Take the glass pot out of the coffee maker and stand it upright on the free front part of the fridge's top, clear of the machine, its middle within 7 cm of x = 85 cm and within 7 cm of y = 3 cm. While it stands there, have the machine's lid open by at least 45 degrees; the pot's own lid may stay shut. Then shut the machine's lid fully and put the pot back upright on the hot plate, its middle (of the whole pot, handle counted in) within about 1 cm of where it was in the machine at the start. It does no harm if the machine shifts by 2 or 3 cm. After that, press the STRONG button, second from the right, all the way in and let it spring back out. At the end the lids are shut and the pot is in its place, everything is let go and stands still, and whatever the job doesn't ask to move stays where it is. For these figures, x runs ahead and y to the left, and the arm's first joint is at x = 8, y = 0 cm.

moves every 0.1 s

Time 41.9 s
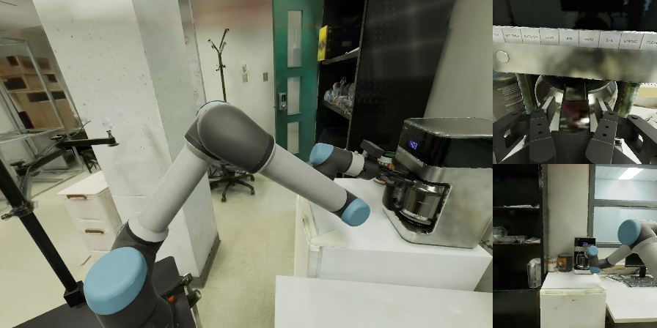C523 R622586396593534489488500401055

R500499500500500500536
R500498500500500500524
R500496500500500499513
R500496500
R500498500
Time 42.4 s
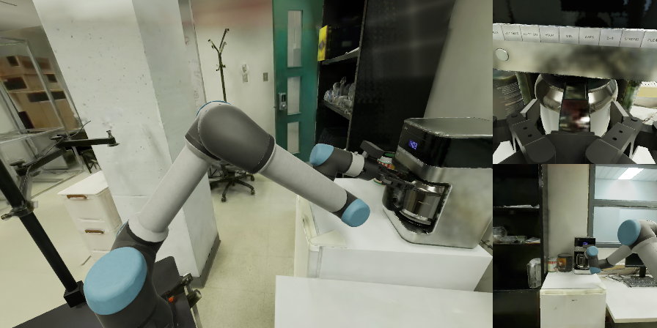C523 R622586396593534489488500401085

R500498500
R500498500
R500498500
R500498500
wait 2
R497493502500500501500
R489479505500499505500
R478463508501498510500
R467454509502497513500
R464458508502497513500
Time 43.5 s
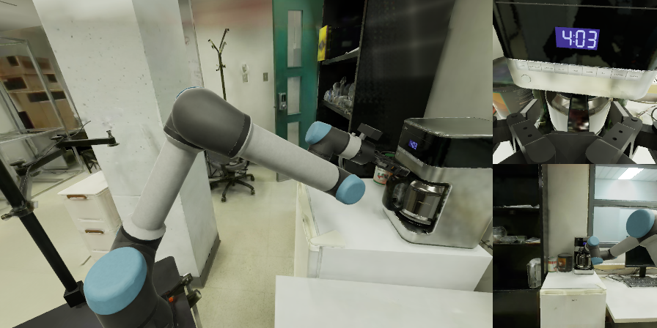C523 R615573398589545491490500400085

R471472505501498509500
R485488503500499505500
R495499502
R498503502
R499502502
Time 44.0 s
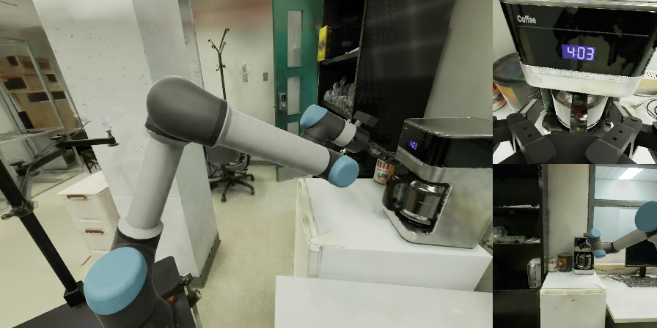C523 R609567398586550492491500400085

R499502502
hold
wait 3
R511501498
R533501494
R542502491
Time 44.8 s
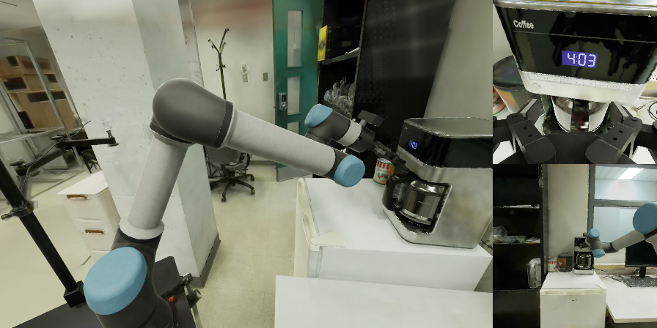C523 R613567398586550493492500400085

R529502493
R510503496
R502502498
R502502498
R502502498
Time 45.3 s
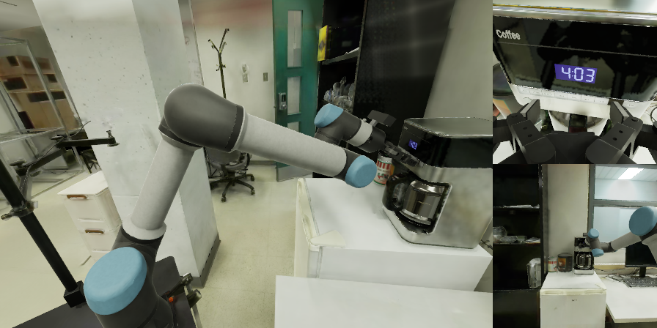C523 R620567397586550493492500400085

R502502498
R501501499
hold
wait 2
R484494504
R454484509
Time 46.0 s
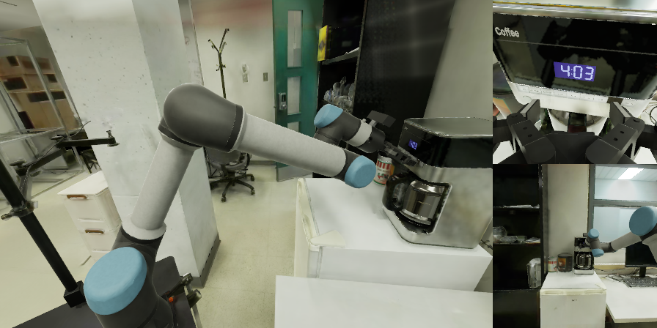C523 R617567397586551493492500400085

R441480511
R460485508
R486492504
R498496502
R498497501
R498497501
R498497501
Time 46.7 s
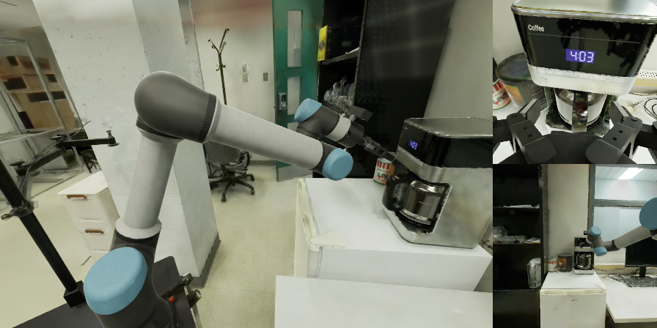C523 R605563399586551492491500400085

R498497501
R499498501
hold
hold
hold
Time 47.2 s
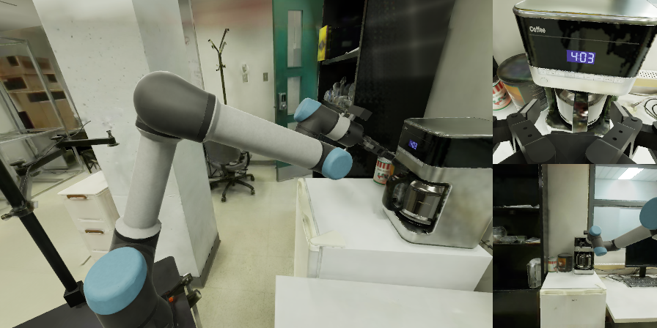C523 R605562400586551493492500400085

hold
hold
hold
hold
hold
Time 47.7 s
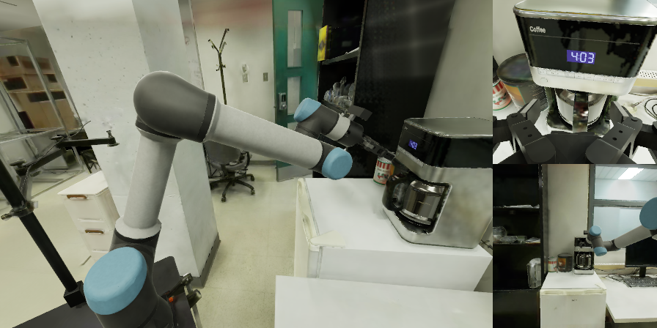C523 R605562400586551493492500400085

hold
hold
hold
hold
hold
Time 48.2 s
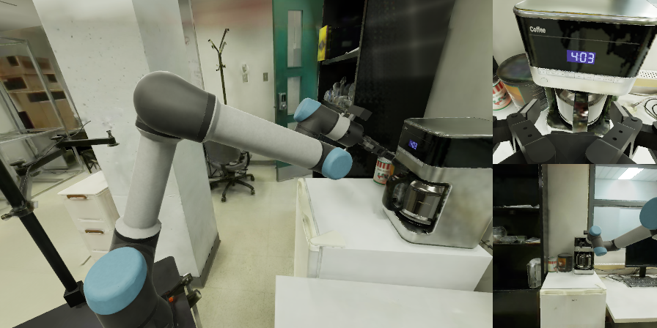C523 R605562400586551493492500400085

done
